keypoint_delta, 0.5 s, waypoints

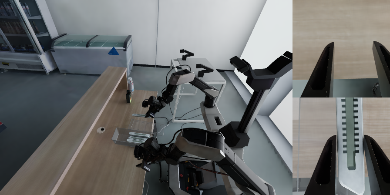R 1 759 720, -62 78 10, 15 -1 99, 23. L -42 728 340, -70 70 12, 17 0 99, 33. Camera 864, 0 62 78, 100 0 0

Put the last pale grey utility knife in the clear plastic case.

R482501364504499523497500478 L500500500501500505499500496
